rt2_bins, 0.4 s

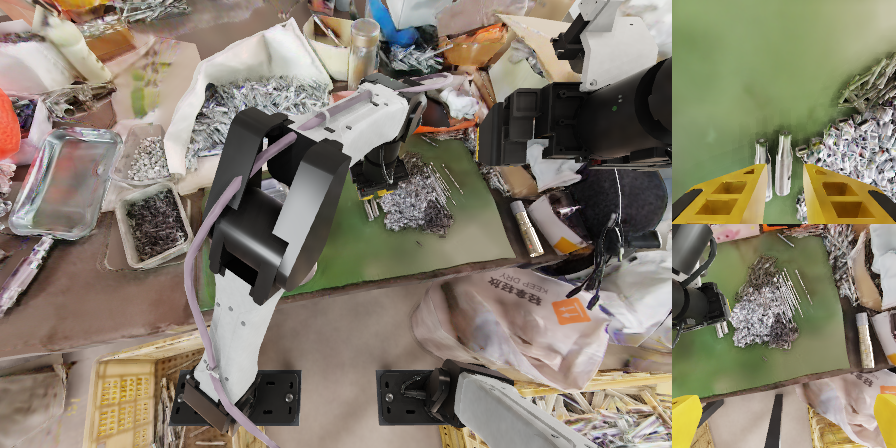R 271 -221 305, 48 -3 -88, -2 -100 2, 94. L 379 -76 42, 5 -4 -100, 23 -97 5, 19. Camera 56 7 550, 44 0 -90, 0 -100 0

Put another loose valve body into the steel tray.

0 128 128 128 128 128 128 0 128 128 128 128 128 128 204
